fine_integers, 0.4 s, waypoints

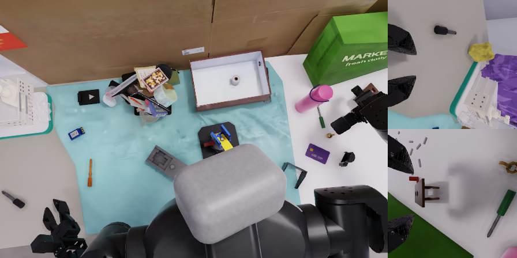R 330 -615 100, 26 -46 -85, 87 49 0, 71. L 90 575 50, 69 54 -48, 67 -73 13, 36. Camera 139 44 1116, 16 -2 -99, -12 -99 0
33039,-61510,9970,13375,22720,-3791,7100,8968,57510,4973,-22932,-9893,-14374,3621

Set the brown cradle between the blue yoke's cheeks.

33046,-61535,9979,13381,22718,-3792,7238,7839,67079,2591,-20119,-9292,-13908,3737
